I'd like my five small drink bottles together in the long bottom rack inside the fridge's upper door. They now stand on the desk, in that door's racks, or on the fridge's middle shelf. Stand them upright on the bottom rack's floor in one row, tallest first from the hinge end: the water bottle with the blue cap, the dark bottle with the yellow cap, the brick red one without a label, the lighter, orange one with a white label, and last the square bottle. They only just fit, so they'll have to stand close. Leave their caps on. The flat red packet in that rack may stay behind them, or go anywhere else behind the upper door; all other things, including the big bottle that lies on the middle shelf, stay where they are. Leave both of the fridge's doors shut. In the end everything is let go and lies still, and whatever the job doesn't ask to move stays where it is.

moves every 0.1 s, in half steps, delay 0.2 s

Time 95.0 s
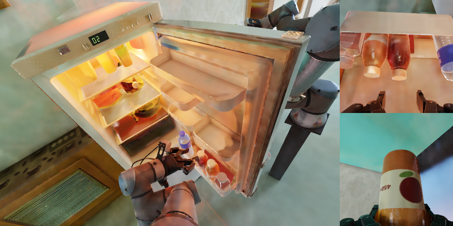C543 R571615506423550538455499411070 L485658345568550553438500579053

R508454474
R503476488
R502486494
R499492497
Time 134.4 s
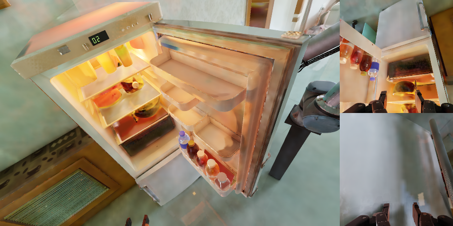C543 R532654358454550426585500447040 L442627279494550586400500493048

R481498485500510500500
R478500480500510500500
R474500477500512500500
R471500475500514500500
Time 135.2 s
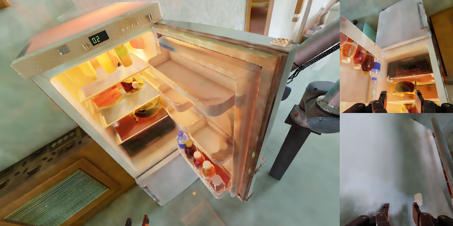C543 R526654354448550431580500440040 L442627279494550586400500493048

R458496473500518500500
R458496473500518500500
R459498474500516500500
R458498476500516500500
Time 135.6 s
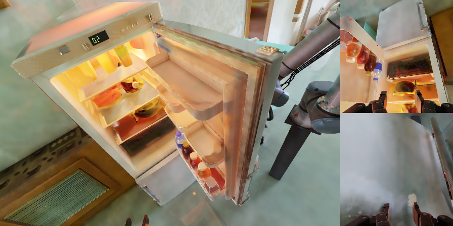C543 R522654350443550435576500434040 L442627279494550586400500493048

R457498478500518500500
R454498478500518500500
R454498478500518500500
R456496479500518500500
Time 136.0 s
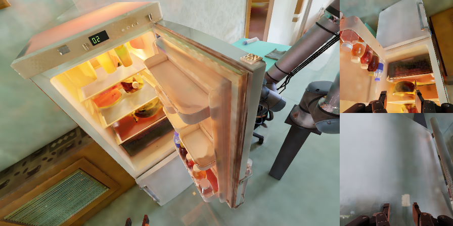C543 R517655347439550439571500429040 L442627279494550586400500493048

R456496479500516500500
R456496479500516500500
R453498480500516500500
R453498480500518500500
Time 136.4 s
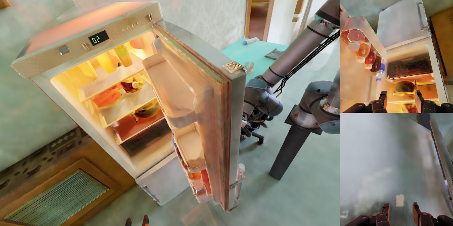C543 R511655344435550444565500424040 L442627279494550586400500493048

R455498481499518502500
R455498481499518502500
R456498479499516502500
R454498478500516500500
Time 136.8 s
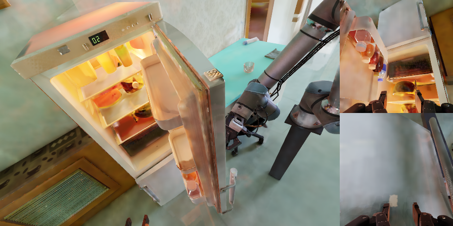C543 R506655341431550448560500420040 L442627279494550586400500493048

R454498478500516500500
R454496476500516500500
R462496481500514500500
R461496483500514500500
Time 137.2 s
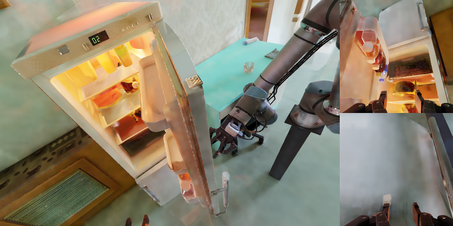C543 R501655339428550452555500416040 L442627279494550586400500493048

R461498483500514500500
R458498483500514500500
R454498483500514500500
R452498482500516500500
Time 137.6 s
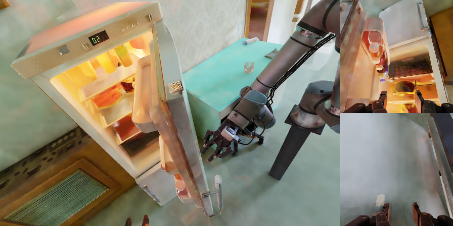C543 R497655336425550457550500413040 L442627279494550586400500493048

R458496483500514500500
R459496486500514500500
R457496488500514500500
R456498487500514500500
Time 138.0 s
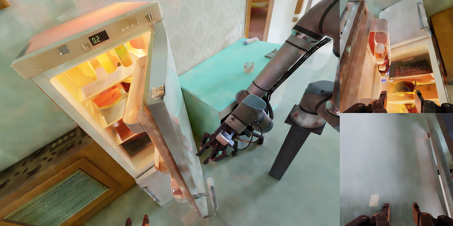C543 R492655334423551461545500411040 L442627279494550586400500493048

R453498487500514500500
R451500486500514500500
R456498489500514500500
R456498489500514500500
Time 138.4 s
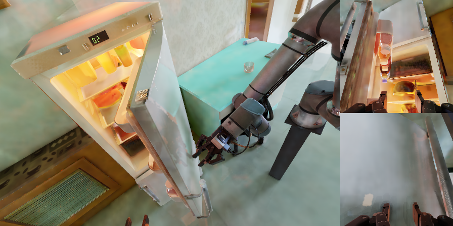C543 R487655332421550466540500408040 L442627279494550586400500493048

R455498491500514500500
R452498492500514500500
R451500490500514500500
R448500491500516500500
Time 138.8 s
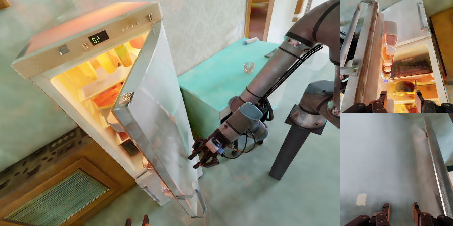C543 R482655331419550470534500406040 L442627279494550586400500493048

R452500492500514500500
R454498493500514500500
R453498494500514500500
R452498496500514500500
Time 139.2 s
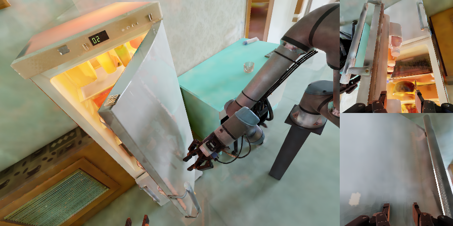C543 R475655330417550476528500404040 L442627279494550586400500493048

R449498497500514500500
R449498497500514500500
R452498496500514500500
R452498499500514500500
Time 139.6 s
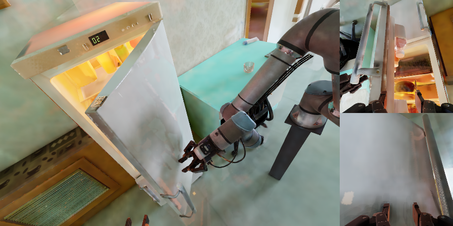C543 R470655329416550480523500403040 L442627279494550586400500493048

R452500499500514500500
R451500500500514500500
R448500501500514500500
R448498501500514500500
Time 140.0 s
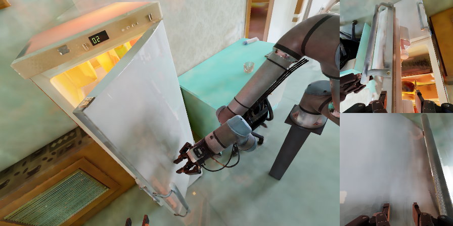C543 R465655329415550484518500402040 L442627279494550586400500493048

R450498502500514500500
R450498502500514500500
R451498505500514500500
R451498505500514500500
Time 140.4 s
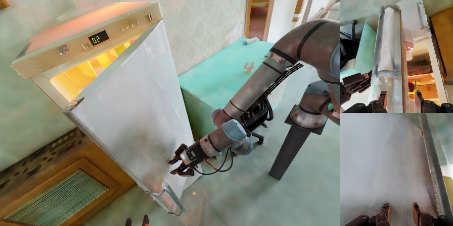C543 R458655329414550490512500401040 L442627279494550586400500493048

R449498507500514500500
R449498507500514500500
R449498507500514500500
R448498508500514500500
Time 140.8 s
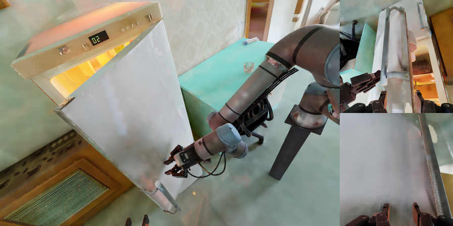C543 R453655329414550494507500400040 L442627279494550586400500493048

R450500509500514500500
R449500511500514500500
R449500511500514500500
R449498511500514500500
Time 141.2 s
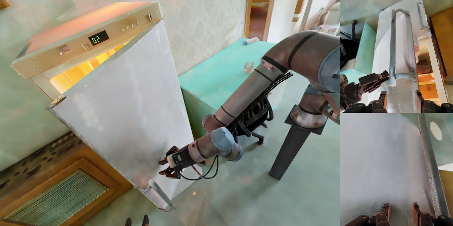C543 R447655330414550500500500400040 L442627279494550586400500493048

R449498511500514500500
R462498510500510500500
R462498510500510500500
R460498512500510500500
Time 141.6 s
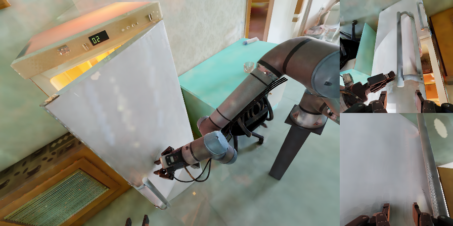C543 R441655331414550504496500400040 L442627279494550586400500493048

R457498514500512500500
R455498515500512500500
R453498516500514500500
R451498518500514500500
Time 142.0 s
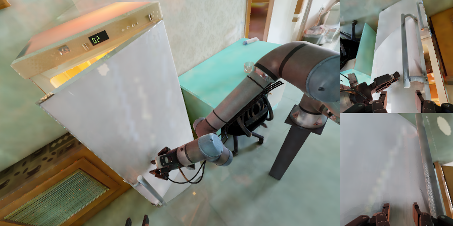C543 R437655332414550507492500400040 L442627279494550586400500493048

R461498514500512500500
R461500517500510500500
R460500519500510500500
R459500521500512500500
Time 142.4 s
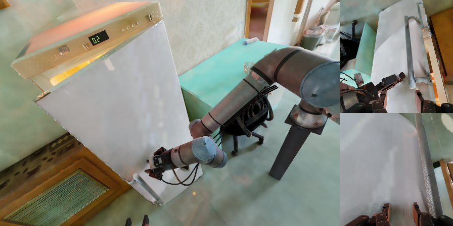C543 R431655334414550512486500401040 L442627279494550586400500493048

R456498525500514500500
R454498524500514500500
R453498526500514500500
R464498521500510500500
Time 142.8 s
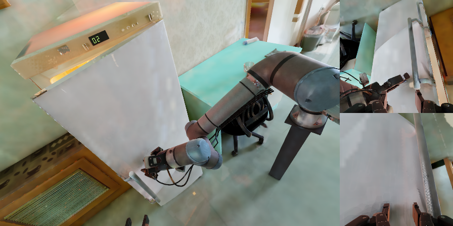C543 R427655335415550516482500402040 L442627279494550586400500493048

R464498524500512500500
R465498527500512500500
R464498531500512500500
R462498534500514500500
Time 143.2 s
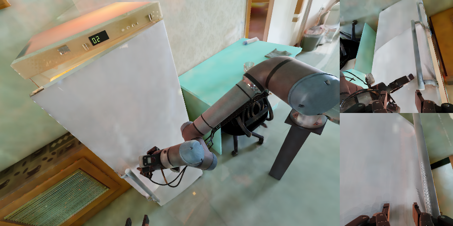C543 R422655338416550520477500403040 L442627279494550586400500493048

R461498536500514500500
R461500536500514500500
R462500537500514500500
R461500539500514500500
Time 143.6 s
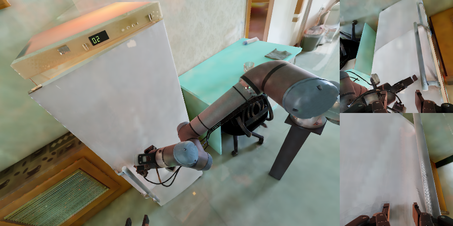C543 R418655341417550524472500404040 L442627279494550586400500493048

R462498542500514500500
R462498544500516500500
R463498547500516500500
R464498546500516500500
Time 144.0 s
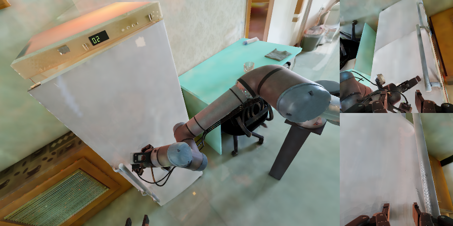C543 R414655344418550528468500405040 L442627279494550586400500493048

R464498546500514500500
R467498545500514500500
R469498542500514500500
R477498530500510500500
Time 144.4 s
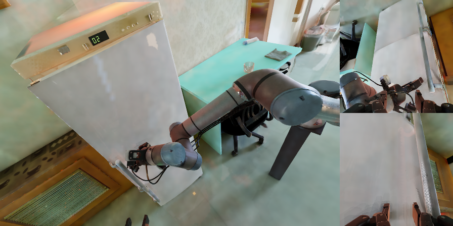C543 R409655350420550534461500408040 L442627279494550586400500493048

R485498521500508500500
R515470503
R543440486
R570412473
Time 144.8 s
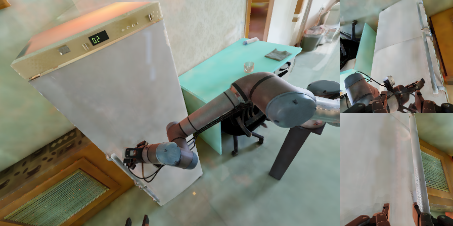C543 R407655353422550537458500409040 L442627279494550586400500493048

R588388461
R572408469
R551434479
R530460489
